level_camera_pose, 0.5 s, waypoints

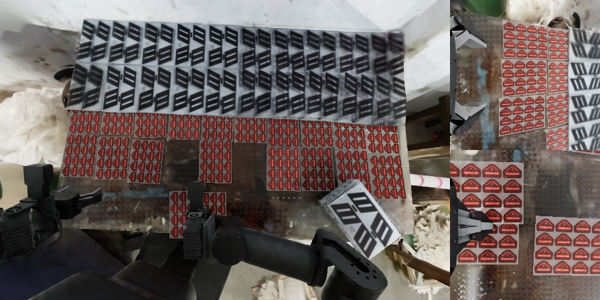R -74 733 -95, 1 99 15, 100 -2 5, 0. L -435 645 -19, 2 93 38, 100 0 -5, 94. Camera 751, 0 99 17, 100 0 0
R482683226501599515600498505000 L391661245502593538600500495094

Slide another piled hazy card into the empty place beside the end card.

R479683226501599514600498504000
